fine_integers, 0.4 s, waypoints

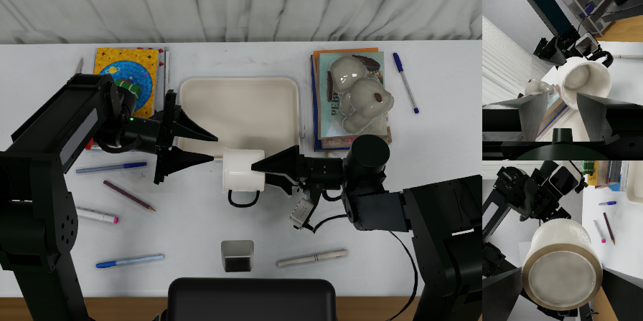R 325 -7 132, -1 100 0, -1 0 -100, 73. L 356 77 164, -14 -98 -15, -69 21 -70, 37. Camera 156 9 843, 26 2 -97, 2 -100 -1
32514,-739,13153,-15716,38,137,7330,35642,7691,16408,6462,-19209,15526,3652

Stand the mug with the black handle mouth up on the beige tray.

32514,-739,13150,-15720,48,145,3248,34917,4275,16130,6673,-18713,15484,3646
